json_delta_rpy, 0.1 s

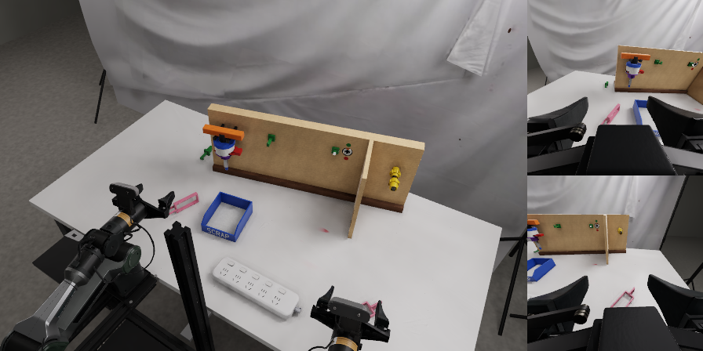R 177 -265 181, 95 19 -25, 20 -98 2, 100. L 178 333 192, 97 17 -18, 19 -98 9, 100. Camera -314 -331 1018, 60 38 -70, 53 -85 0

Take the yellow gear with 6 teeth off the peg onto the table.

{"right": {"position": {"x": 7.7, "y": -2.4, "z": 14.0}, "rotation": {"roll": -0.4, "pitch": 0.2, "yaw": -0.9}, "grip": 0.60}}
